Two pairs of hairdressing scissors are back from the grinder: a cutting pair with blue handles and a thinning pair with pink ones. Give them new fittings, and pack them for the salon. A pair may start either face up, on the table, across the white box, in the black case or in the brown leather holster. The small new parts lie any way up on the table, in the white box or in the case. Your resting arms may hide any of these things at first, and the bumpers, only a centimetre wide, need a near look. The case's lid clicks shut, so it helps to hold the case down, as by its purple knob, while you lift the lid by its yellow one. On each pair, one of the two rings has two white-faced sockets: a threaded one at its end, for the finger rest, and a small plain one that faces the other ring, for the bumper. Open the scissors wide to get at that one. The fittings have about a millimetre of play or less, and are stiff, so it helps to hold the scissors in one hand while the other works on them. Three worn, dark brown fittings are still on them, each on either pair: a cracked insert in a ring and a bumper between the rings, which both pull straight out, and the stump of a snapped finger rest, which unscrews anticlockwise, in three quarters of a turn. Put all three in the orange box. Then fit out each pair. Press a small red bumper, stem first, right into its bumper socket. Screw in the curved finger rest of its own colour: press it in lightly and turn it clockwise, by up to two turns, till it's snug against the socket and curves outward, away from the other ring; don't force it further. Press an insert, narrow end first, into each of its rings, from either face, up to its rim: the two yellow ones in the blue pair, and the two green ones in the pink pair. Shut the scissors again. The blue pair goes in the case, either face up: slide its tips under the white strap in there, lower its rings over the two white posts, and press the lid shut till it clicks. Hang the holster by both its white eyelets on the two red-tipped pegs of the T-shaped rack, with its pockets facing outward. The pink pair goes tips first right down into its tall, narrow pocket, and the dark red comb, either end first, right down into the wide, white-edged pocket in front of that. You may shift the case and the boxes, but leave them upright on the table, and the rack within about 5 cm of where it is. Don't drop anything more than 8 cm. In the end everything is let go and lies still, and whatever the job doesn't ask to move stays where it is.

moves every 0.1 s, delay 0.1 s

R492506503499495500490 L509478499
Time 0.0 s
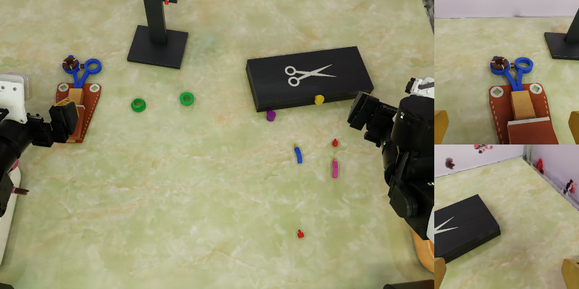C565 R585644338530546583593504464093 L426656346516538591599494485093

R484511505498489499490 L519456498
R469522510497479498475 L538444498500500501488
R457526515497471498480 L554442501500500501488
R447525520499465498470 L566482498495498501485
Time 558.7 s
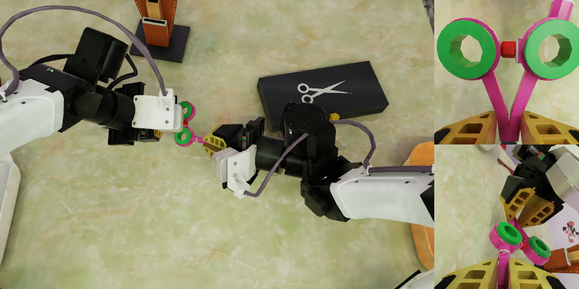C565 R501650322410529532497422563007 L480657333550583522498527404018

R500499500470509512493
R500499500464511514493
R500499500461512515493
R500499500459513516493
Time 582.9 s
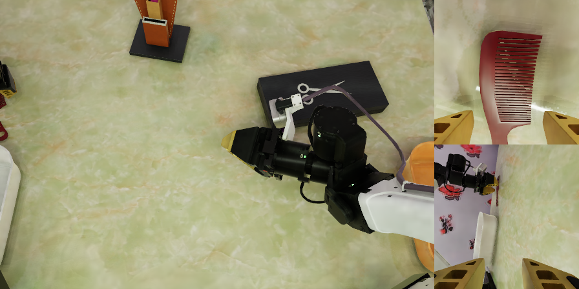C565 R510647319411530535537592515029 L391674354502600498592499539054

L499507501
L499504501
hold
hold
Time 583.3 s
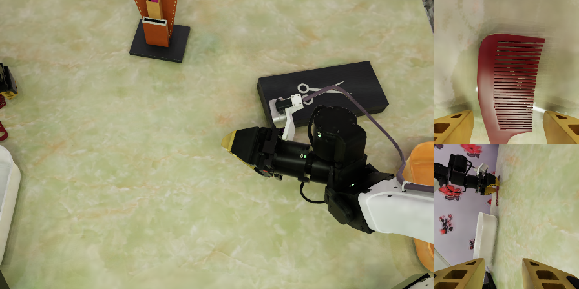C565 R510647319411530535537592515029 L391675354502600498592499539054

hold
L500501500500500500460
L500501500500500500460
L500501500500500500463
L500501500500500500463
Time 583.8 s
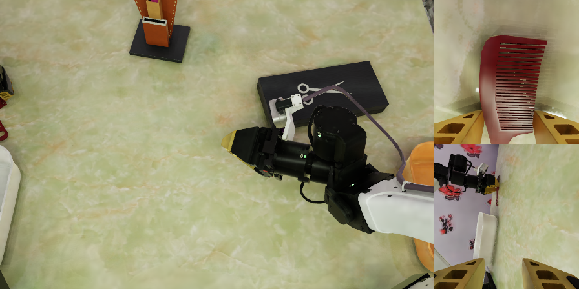C565 R510647319411530535537592515029 L391675354501600498592499539038

L500501499500500500463
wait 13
L500481499
L500460499
L509445503506502501490
L518433507512503501490
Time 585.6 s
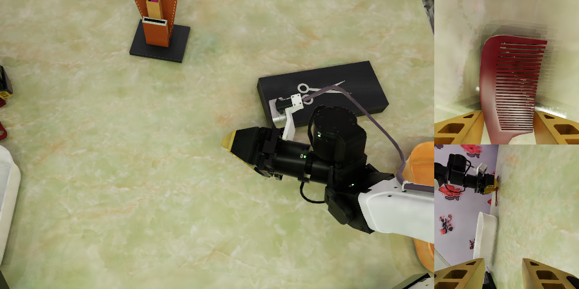C565 R510647319411530535537592515029 L391673355501600498592499539038

L536443510521505502490
L552451515529507503490
L560457524536509503490
L558457537542508503490
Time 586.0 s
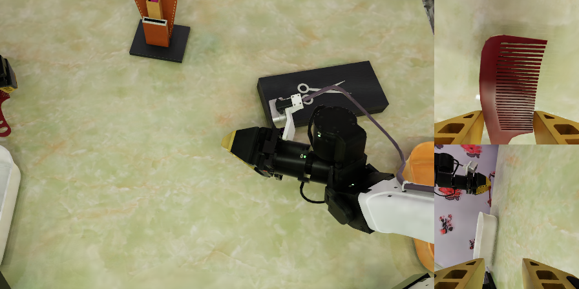C565 R510647319411530535537592515029 L401664352499600509595498532038

L553452547546506502490
L551446550548506501490
L552440550549506501490
L552435549549506501490
